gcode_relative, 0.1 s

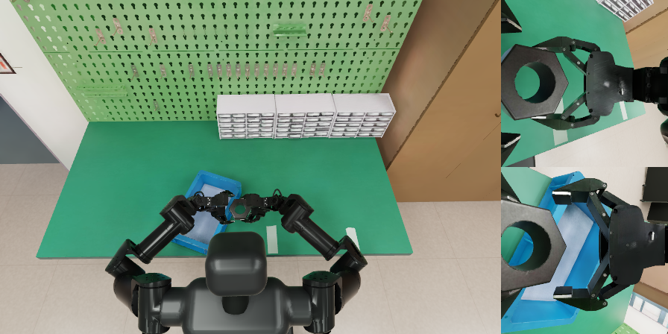R 457 -1 183, 16 77 -62, 97 1 26, 86. L 450 25 204, 17 -76 -62, -97 -1 -26, 107. Camera -161 -39 1403, 57 0 -82, -1 -100 0

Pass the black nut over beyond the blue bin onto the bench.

T1 G91 G1 X0.0 Y0.0 Z0.0 A0.0 B0.0 C0.0 S70.2
T2 G91 G1 X0.6 Y-2.0 Z-2.4
